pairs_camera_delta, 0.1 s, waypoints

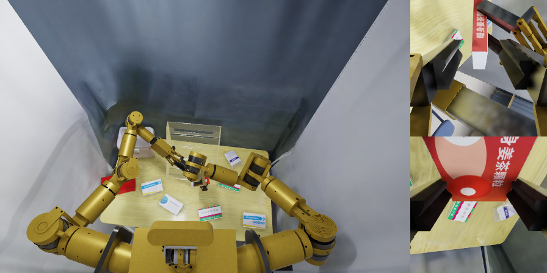R 0 234 1345, 16 21 97, -17 -96 23, 60. L -99 174 1311, 73 65 23, 52 -30 -80, 43. Camera 1466, 2 -52 -86

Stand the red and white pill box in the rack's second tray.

R: position x=+1 y=+0 z=+0 rotation rx=+0.0 ry=+0.1 rz=+0.1 grip=-6 | L: position x=+12 y=+12 z=+5 rotation rx=+0.1 ry=+0.3 rz=-0.3 grip=-4
